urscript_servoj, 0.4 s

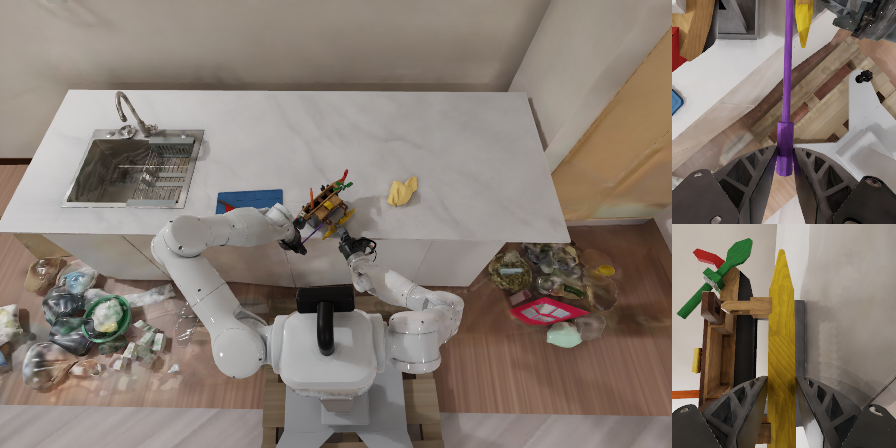R joints -57 -57 16 -79 142 -25 22, 527 -26 39, 90 42 -12, -8 -10 -99, 20. L joints -38 -57 57 -107 -122 38 9, 406 128 113, 13 -14 -98, -70 -71 1, 12. Camera -182 -29 1351, 48 1 -88, -2 -100 -2
servoj([-1.0015, -1.0030, 0.2758, -1.3771, 2.4789, -0.4371, 0.3917]) # right
rq_move(189) # right
servoj([-0.6570, -1.0003, 0.9944, -1.8727, -2.1306, 0.6680, 0.1512]) # left
rq_move(216) # left

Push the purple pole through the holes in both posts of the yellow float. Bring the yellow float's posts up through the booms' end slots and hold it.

servoj([-0.9792, -1.0419, 0.2755, -1.3365, 2.4759, -0.4322, 0.3809]) # right
rq_move(255) # right
servoj([-0.6586, -1.0024, 0.9994, -1.8730, -2.1321, 0.6638, 0.1476]) # left
rq_move(255) # left
